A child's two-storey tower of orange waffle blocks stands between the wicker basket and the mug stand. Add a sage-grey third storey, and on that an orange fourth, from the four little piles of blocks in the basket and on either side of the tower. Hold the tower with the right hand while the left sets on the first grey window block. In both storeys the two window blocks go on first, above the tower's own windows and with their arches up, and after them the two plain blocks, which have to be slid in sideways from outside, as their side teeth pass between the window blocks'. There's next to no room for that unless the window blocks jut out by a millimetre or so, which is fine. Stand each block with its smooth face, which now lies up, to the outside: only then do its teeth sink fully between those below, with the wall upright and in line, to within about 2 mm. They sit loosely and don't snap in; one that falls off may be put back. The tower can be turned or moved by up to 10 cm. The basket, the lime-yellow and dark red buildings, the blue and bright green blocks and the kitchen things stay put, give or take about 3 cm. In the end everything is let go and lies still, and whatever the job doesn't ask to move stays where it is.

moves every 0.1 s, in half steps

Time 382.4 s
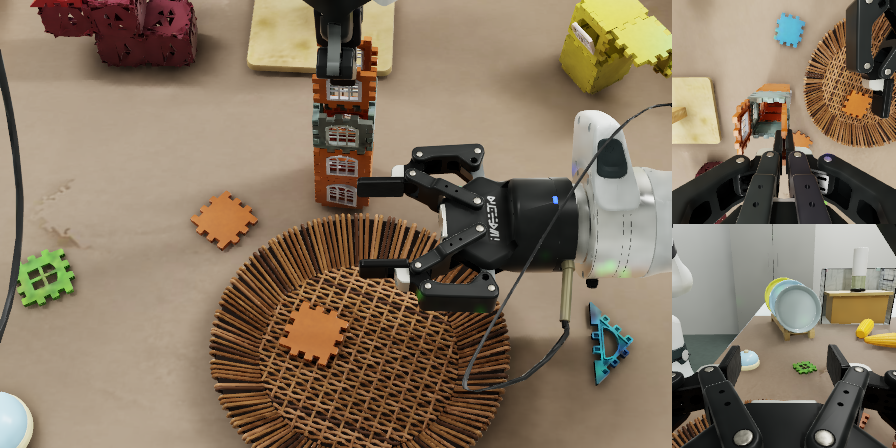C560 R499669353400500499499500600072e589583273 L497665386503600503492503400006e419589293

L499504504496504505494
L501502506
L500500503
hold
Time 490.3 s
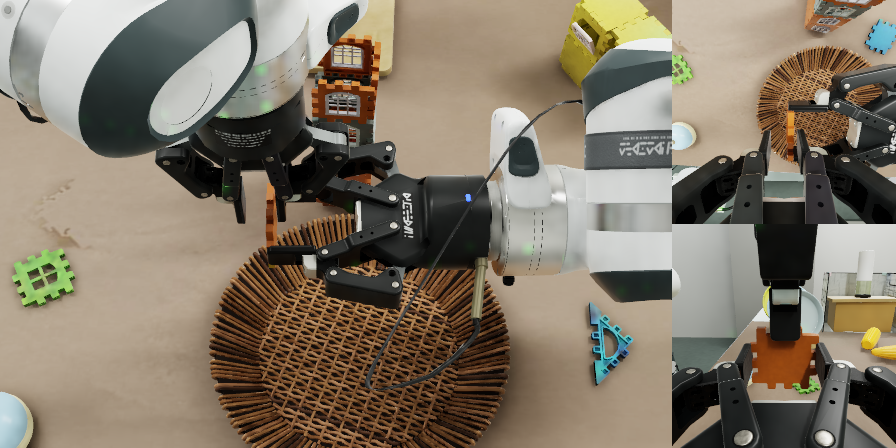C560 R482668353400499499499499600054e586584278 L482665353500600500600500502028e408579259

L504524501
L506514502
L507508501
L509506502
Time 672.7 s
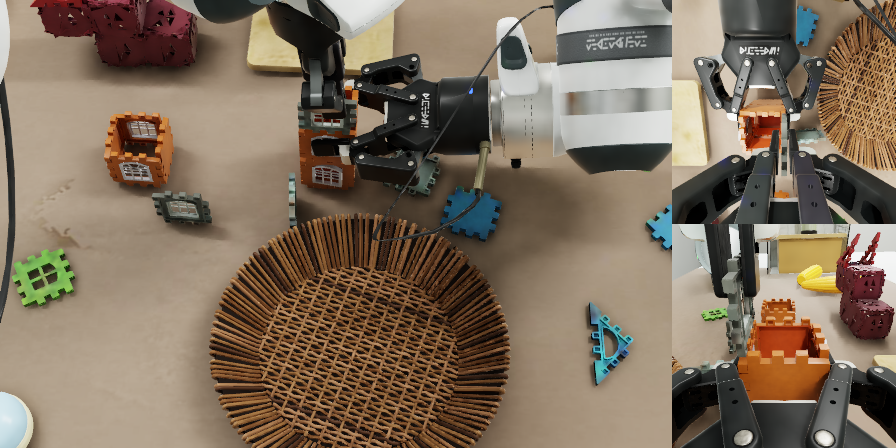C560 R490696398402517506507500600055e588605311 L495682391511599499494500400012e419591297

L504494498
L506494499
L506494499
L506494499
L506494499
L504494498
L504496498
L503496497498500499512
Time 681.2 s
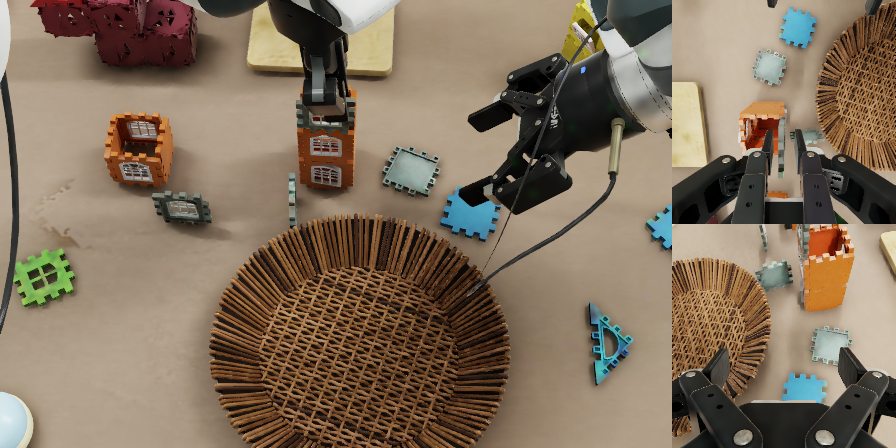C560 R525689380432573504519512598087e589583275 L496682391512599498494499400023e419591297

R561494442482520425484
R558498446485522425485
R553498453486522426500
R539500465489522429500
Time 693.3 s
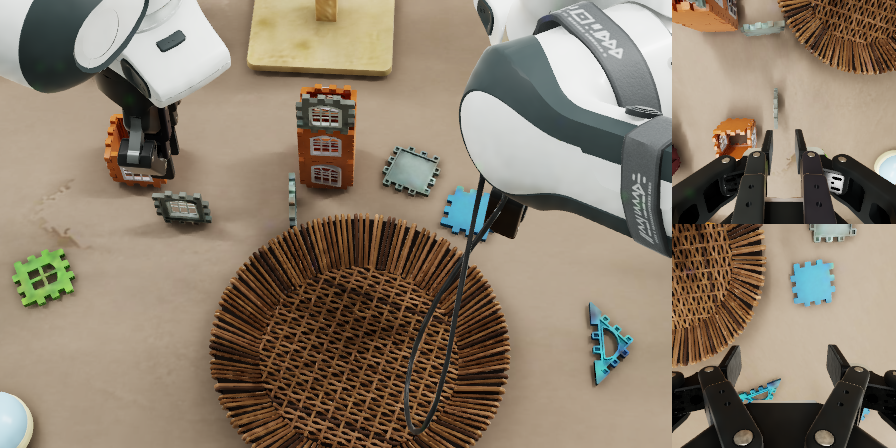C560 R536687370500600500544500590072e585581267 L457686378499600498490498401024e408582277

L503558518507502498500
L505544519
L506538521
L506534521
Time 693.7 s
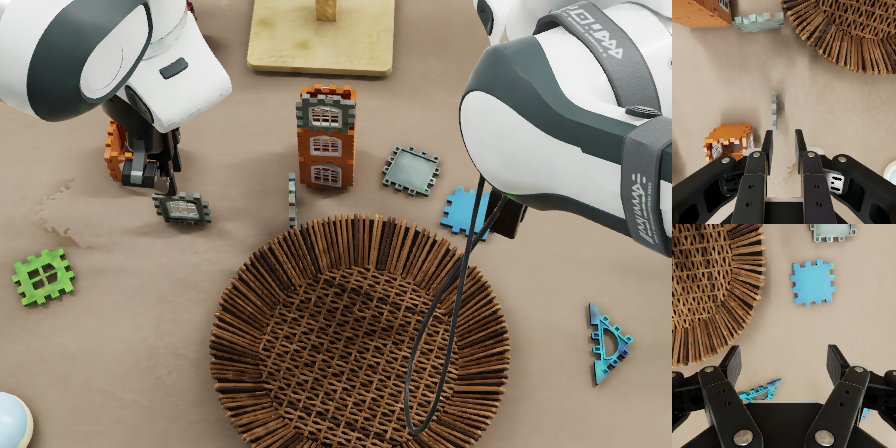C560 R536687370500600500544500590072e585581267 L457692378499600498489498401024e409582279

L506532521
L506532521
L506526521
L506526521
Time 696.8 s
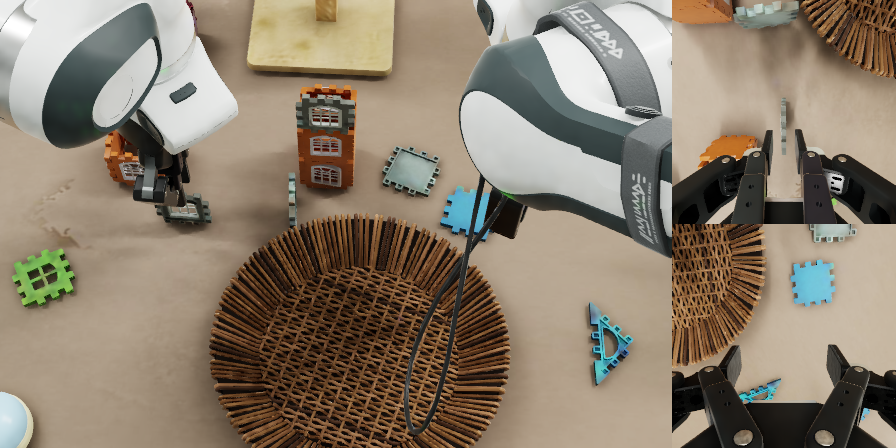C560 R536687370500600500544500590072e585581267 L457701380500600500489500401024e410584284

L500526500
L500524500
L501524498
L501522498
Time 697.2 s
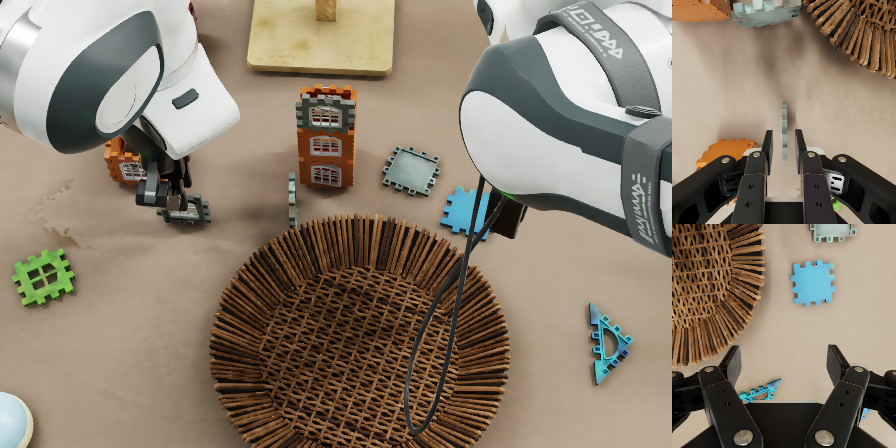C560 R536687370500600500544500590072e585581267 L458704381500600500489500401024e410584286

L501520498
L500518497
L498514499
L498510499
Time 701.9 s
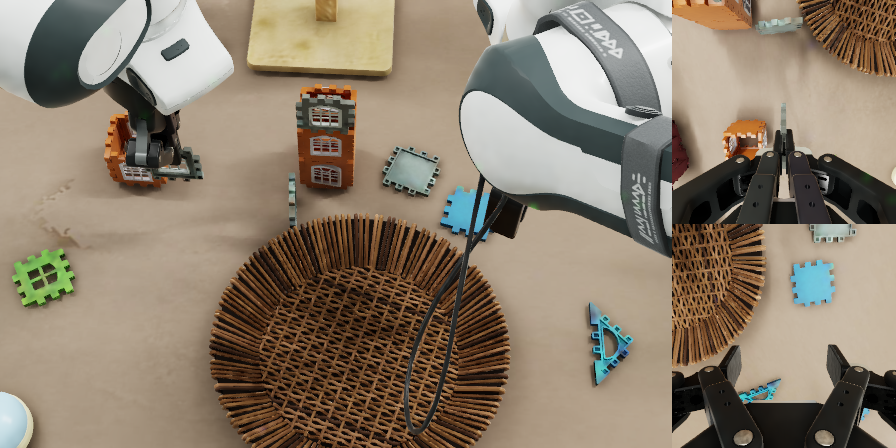C560 R536687370500600500544500590072e585581267 L457686382499600503491503400006e409582279

L505404525493504499494
L522432555493502499494
L540456580493502499494
L572484601491502498494
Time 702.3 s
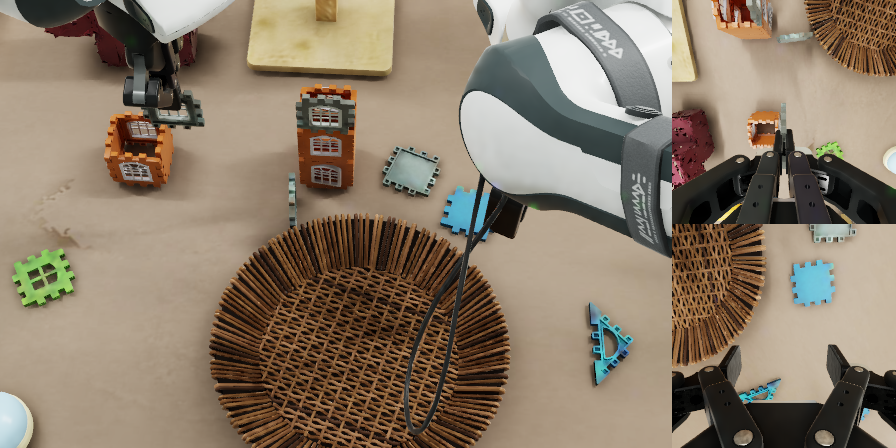C560 R536687370500600500544500590072e585581267 L460673388500600503492503400006e409583281

L596506613492500501494
L618518606490500502494
L629522595492498504494
L627522569493498502494
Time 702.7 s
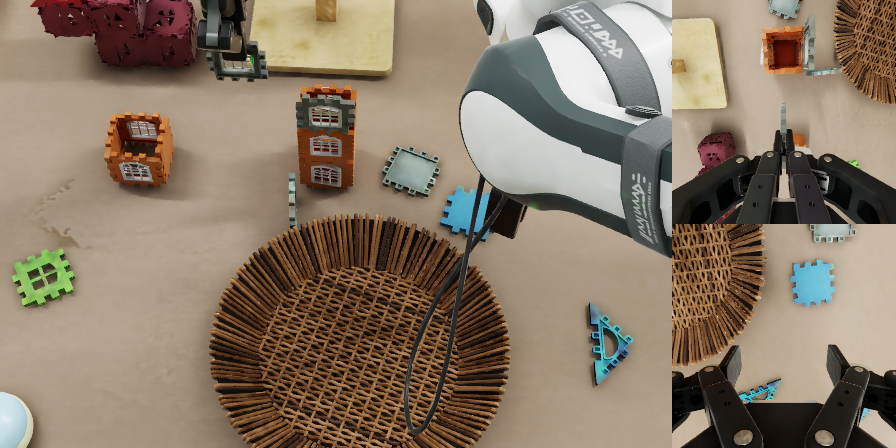C560 R536687370500600500544500590072e585581267 L475673400501600501491501400006e415590296

L620520550495496503494
L598522535495498503494
L580522525496498505494
L556524520
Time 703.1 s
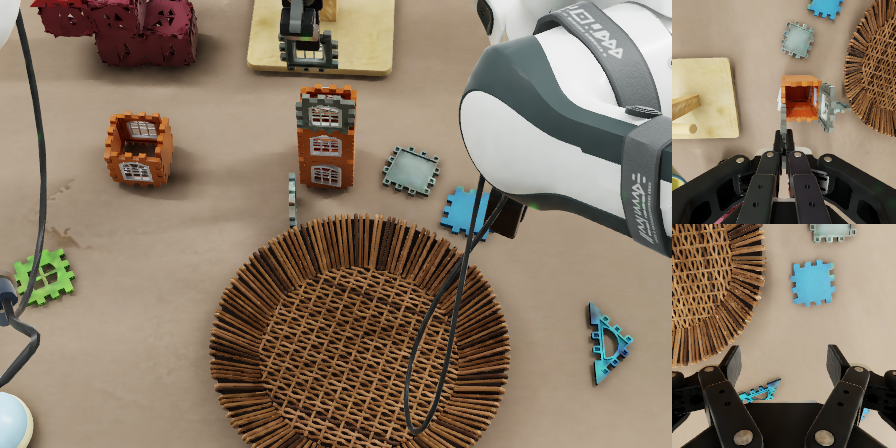C560 R536687370500600500544500590072e585581267 L490675404501600500491500400006e422597305

L538526516
L521524512
L509522511
L504518508
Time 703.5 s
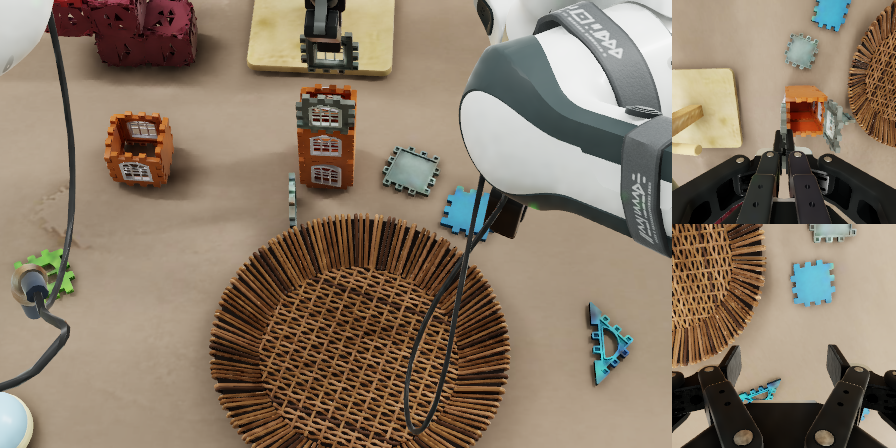C560 R536687370500600500544500590072e585581267 L494676405501600500492500400006e424600308

L501516506
L501514506
L499514504
L499514504
L499514504
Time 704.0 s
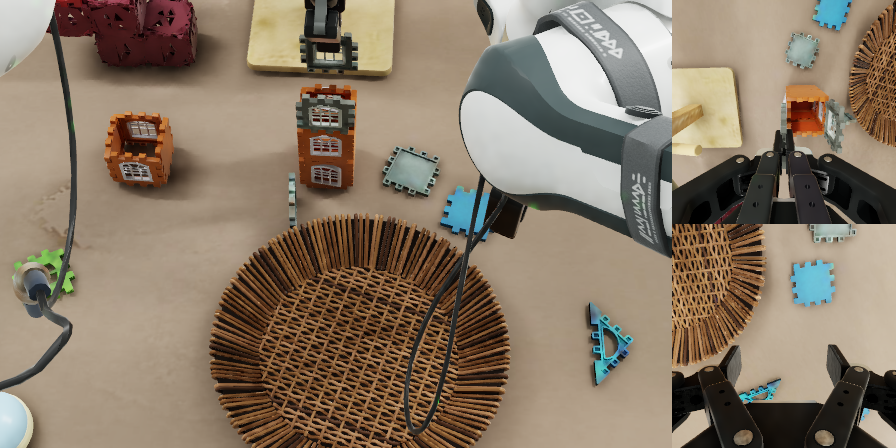C560 R536687370500600500544500590072e585581267 L494677405501600500492500400006e424601308

L502512504
L502508504
L503504503
hold
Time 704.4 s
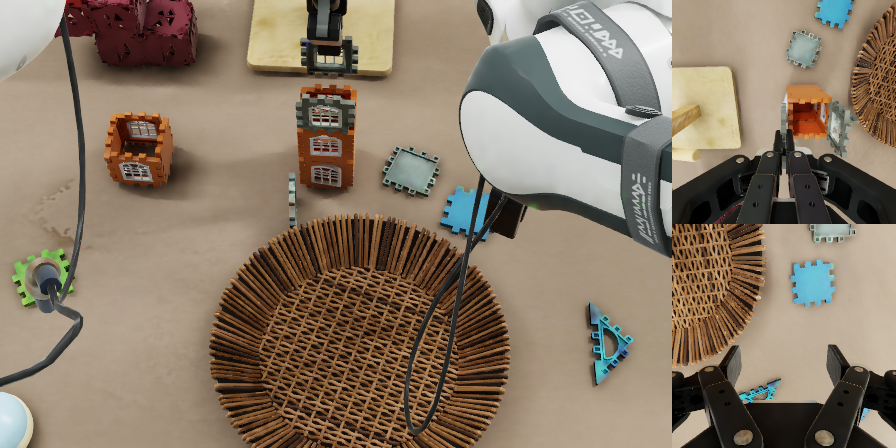C560 R536687370500600500544500590072e585581267 L494679406500600499492499400006e425602310

hold
hold
hold
hold
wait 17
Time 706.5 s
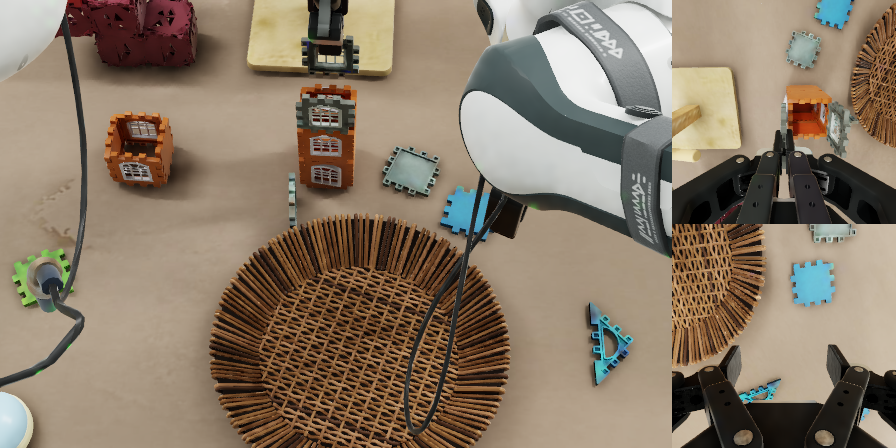C560 R536687370500600500544500590072e585581267 L494678406499600499492499400006e425602310

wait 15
L500502500
hold
L500504497
L500504497
L500504497
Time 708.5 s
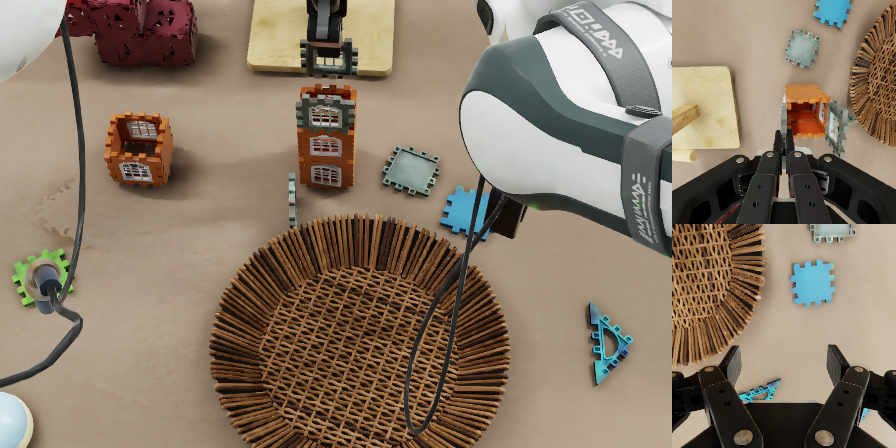C560 R536687370500600500544500590072e585581267 L494679405499600499492498400006e425602309

L500504497
L500502497
L501502496
L501502496
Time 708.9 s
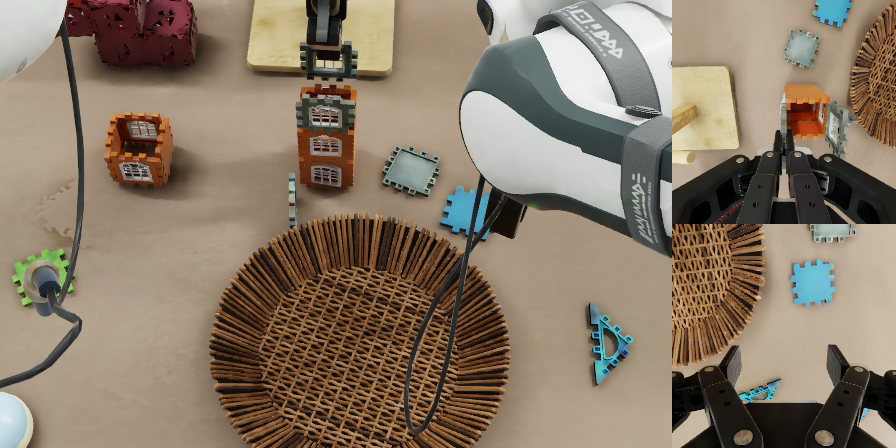C560 R536687370500600500544500590072e585581267 L494679405499600499492498400006e425602309

L501502496
L501502496
L501502496
L501502496
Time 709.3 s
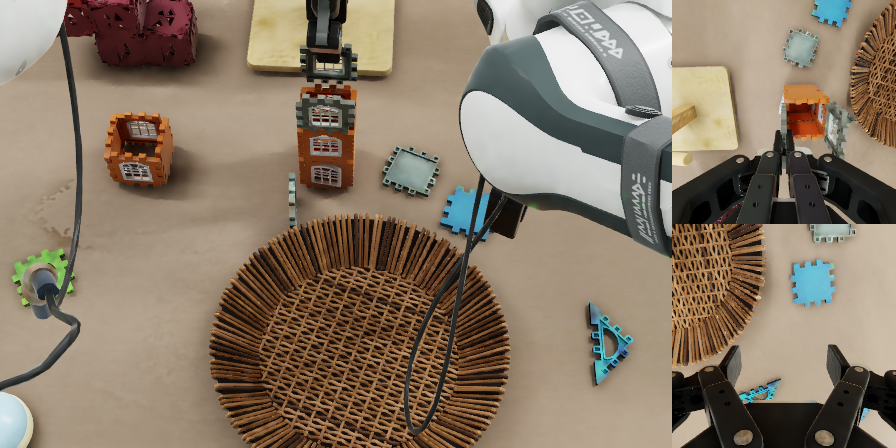C560 R536687370500600500544500590072e585581267 L494680404499600499492499400006e425601309

L501500496
hold
hold
hold
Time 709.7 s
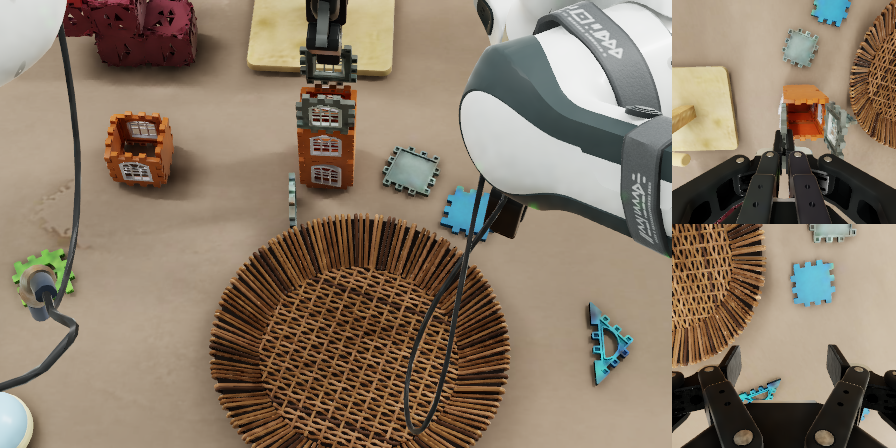C560 R536687370500600500544500590072e585581267 L494680404499600499492499400006e424601309

hold
hold
hold
hold
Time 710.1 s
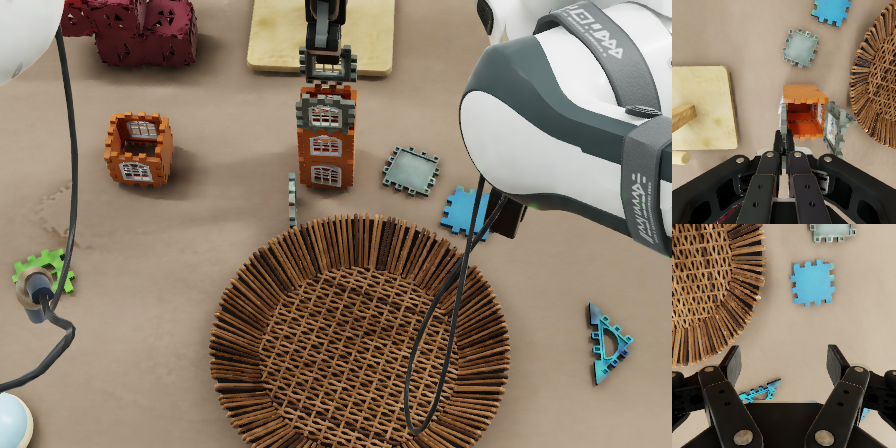C560 R536687370500600500544500590072e585581267 L494680404499600499492499400006e424601308

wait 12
L500502500
hold
L500504500
L500506500
L501506498
L501506498
L501506498
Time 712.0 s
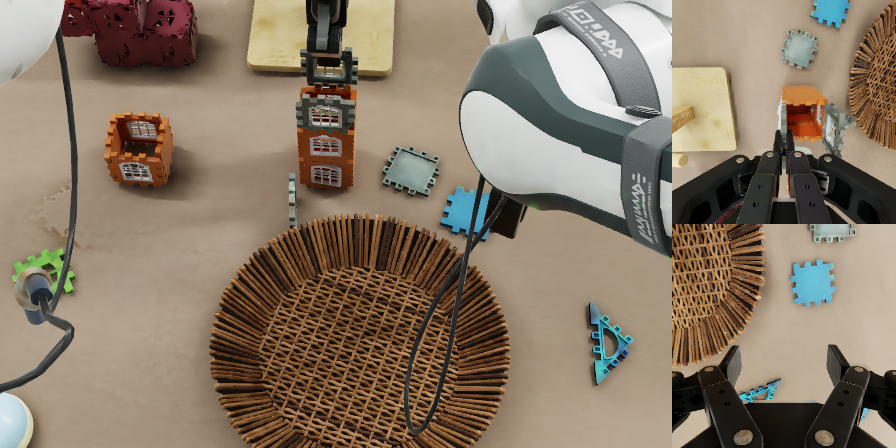C560 R536687370500600500544500590072e585581267 L494680404500600499492499400006e424601308

L500504500
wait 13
L500502500
hold
L500504500
L500506500
L500504500
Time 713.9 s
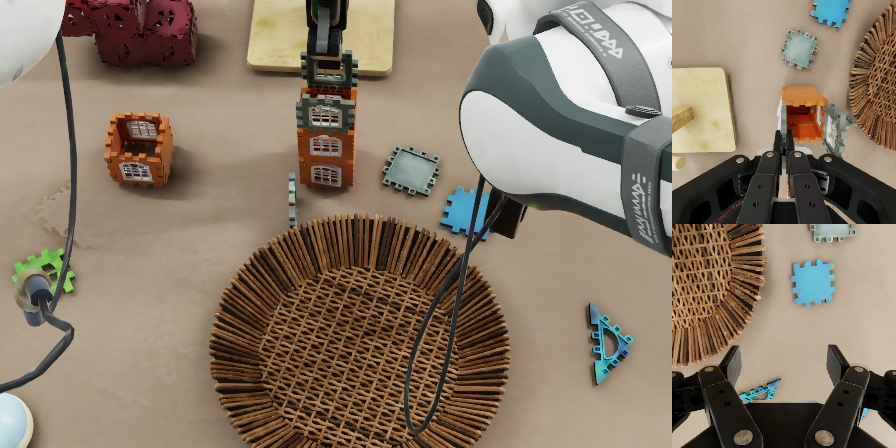C560 R536687370500600500544500590072e585581267 L494681404500600499492499400006e424601308

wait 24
L500502500
L499502502
hold
hold
hold
hold
hold
hold
hold
hold
hold
hold
hold
hold
hold
hold
L500500500500500500514
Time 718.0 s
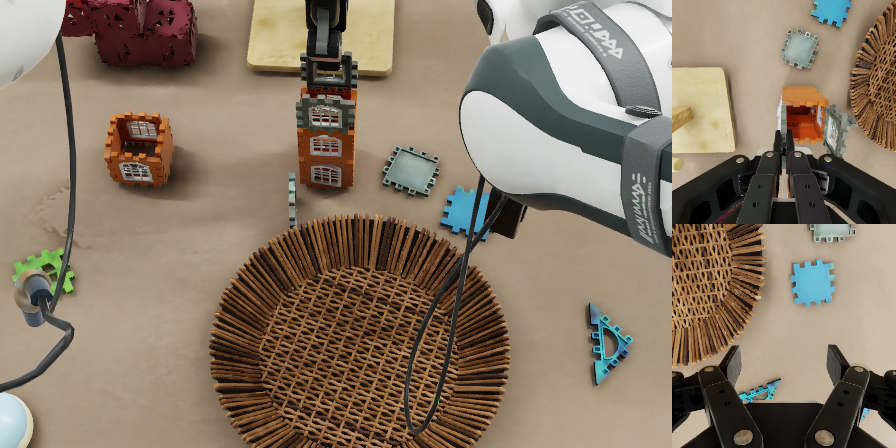C560 R536687370500600500544500590072e585581267 L494682404500600499492499400006e424601308

hold
hold
L500500500500500500492
L500500500500500500489
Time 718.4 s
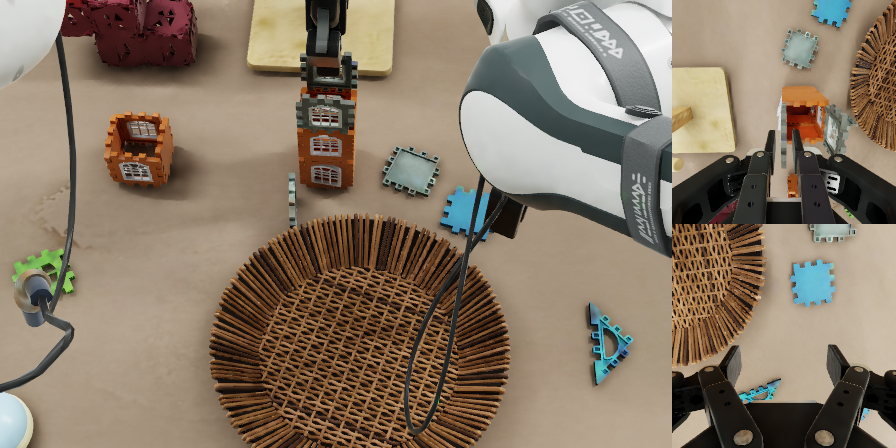C560 R536687370500600500544500590072e585581267 L494682404500600499492499400014e424601308

L500500500500500500490
hold
hold
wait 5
L500500500500500500517
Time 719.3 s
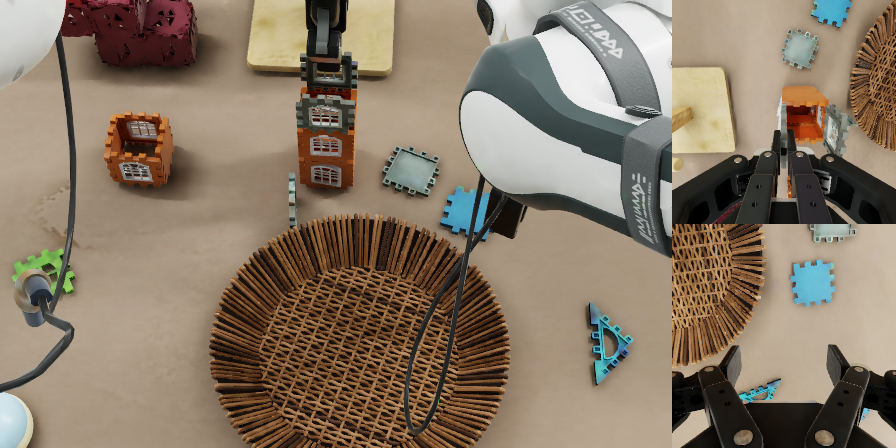C560 R536687370500600500544500590072e585581267 L494682404500600499492499400009e424601308

L500500500500500500517
L500500500500500500516
hold
hold
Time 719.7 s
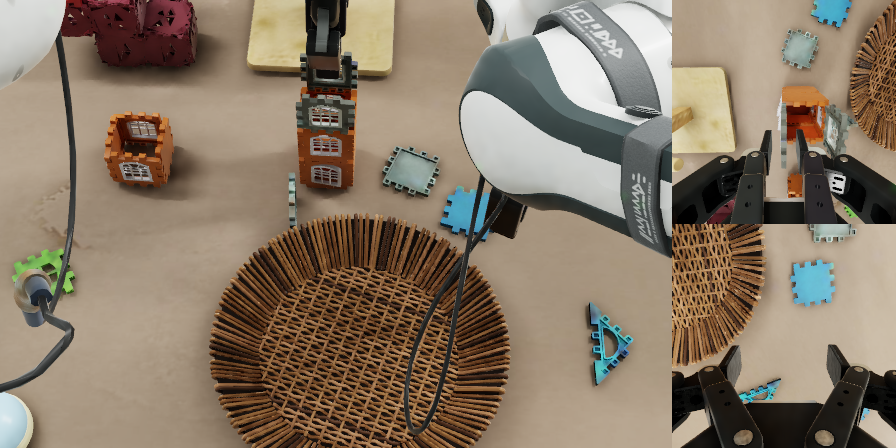C560 R536687370500600500544500590072e585581267 L494682404500600499492499400026e424601308

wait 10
L500496500
L500494500
L500482500
L500472500
L500456500
L500444497
L496440492
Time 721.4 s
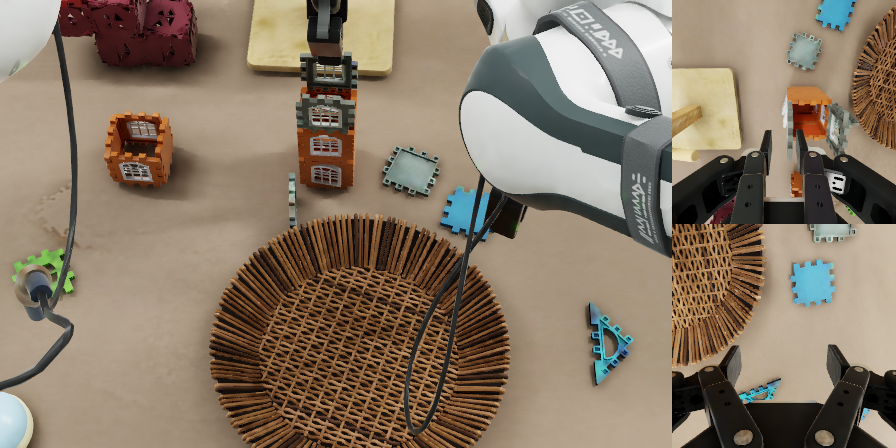C560 R536687370500600500544500590072e585581267 L494678405501600501493501400026e424601308

L496438489
L495448481496504502500
L495460475496506502500
L491472461496526502500
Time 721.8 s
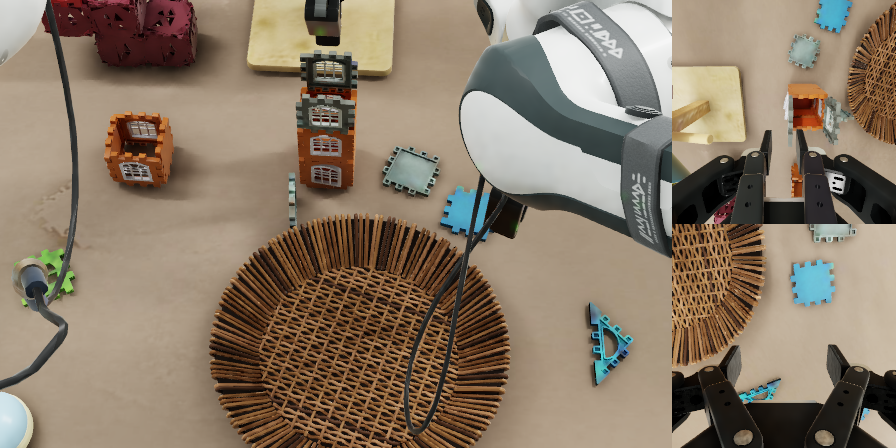C560 R536687370500600500544500590072e585581267 L494672405501600501492501400026e424600307

L485482449496544502500
L475488433497576503500
L469490422497598503500
L463490420499616502500
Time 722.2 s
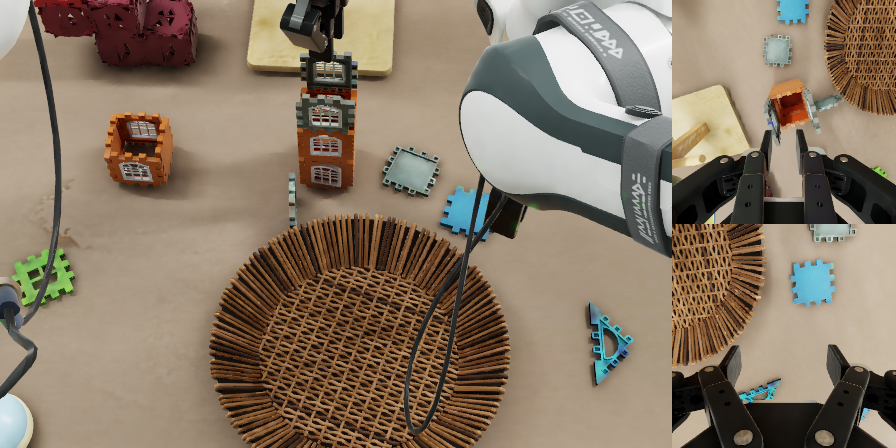C560 R536687370500600500544500590072e585581267 L493671399500600500458500409026e421596303

L460490417499626502500
L458492416500630500500
L461494415500632500500
L463496420500622500500
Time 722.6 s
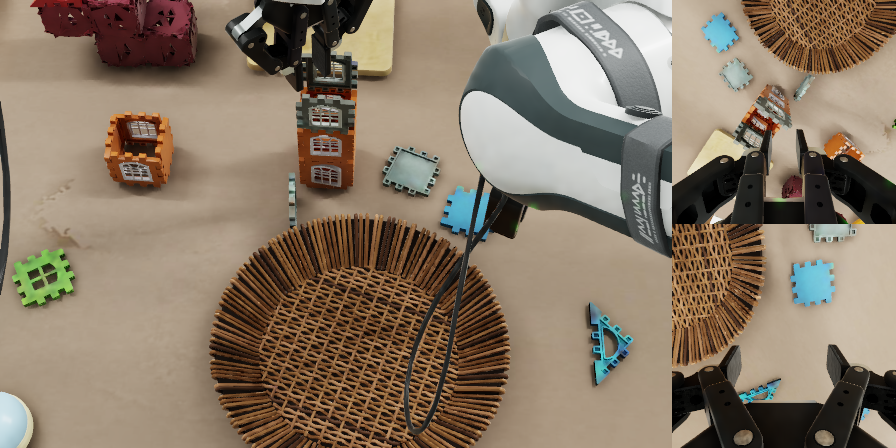C560 R536687370500600500544500590072e585581267 L489670390499600500413499451026e417590296

L465496424500614500500
L472496437501588498500
L477494450501566498500
L484502466500540497500
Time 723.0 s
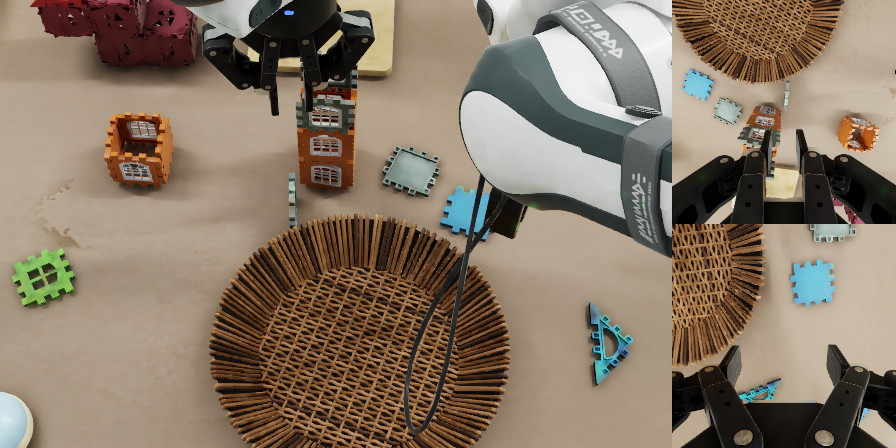C560 R536687370500600500544500590072e585581267 L486670383499600500400499491026e414586289

L489508475500524497500
L494528482500512497500
L496544486500508497500
L497562487498506499500
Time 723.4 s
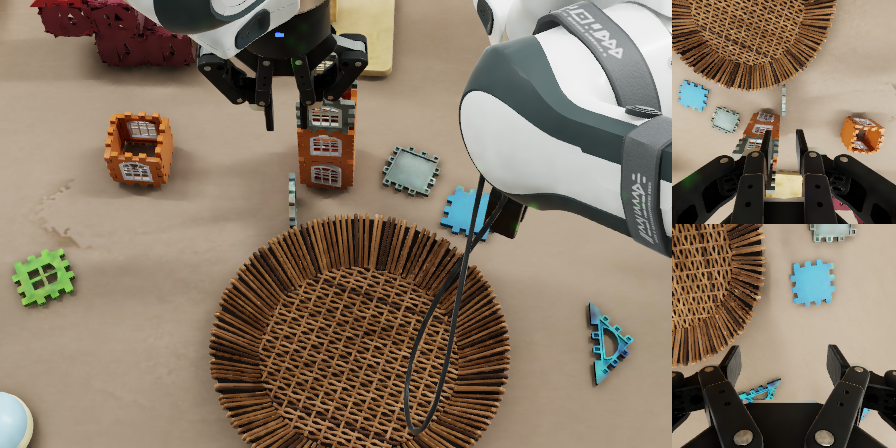C560 R536687370500600500544500590072e585581267 L485675382499600501400499497026e414586288

L498576490498506499500
L498584493498506499500
L498588496
L498580499
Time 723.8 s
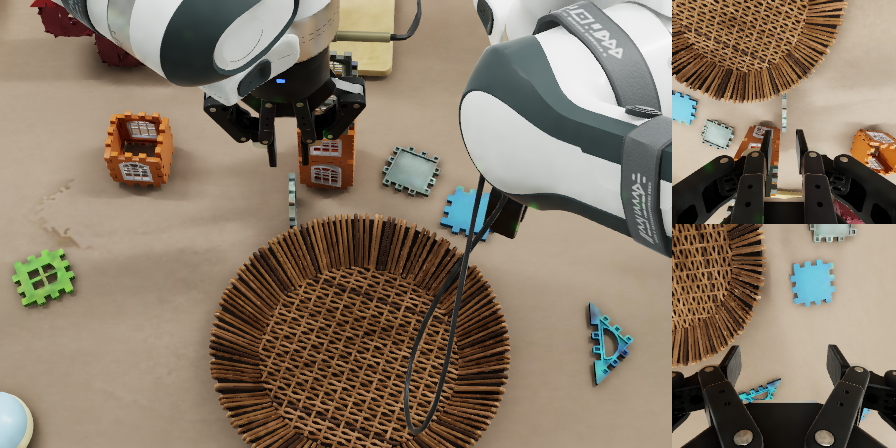C560 R536687370500600500544500590072e585581267 L485688380500600499400500498026e414587290

L497572500
L497556503
L497546503
L497530503
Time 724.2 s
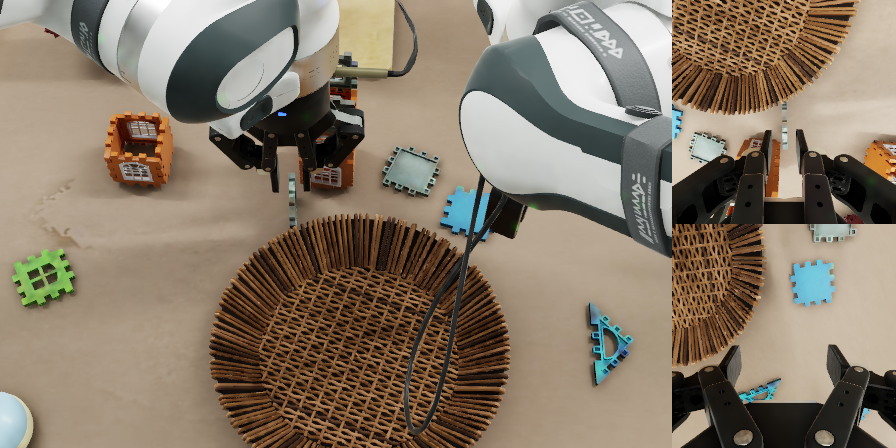C560 R536687370500600500544500590072e585581267 L485697380500600499400500499026e415588293

L497520503
L497508503
L497502503
L497498503
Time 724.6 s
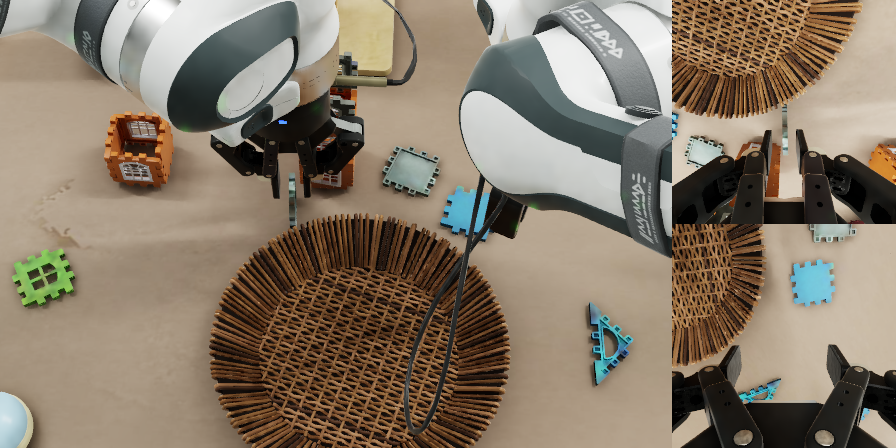C560 R536687370500600500544500590072e585581267 L485699380500600499400500500026e415589294

L497498503
L497498503
hold
hold
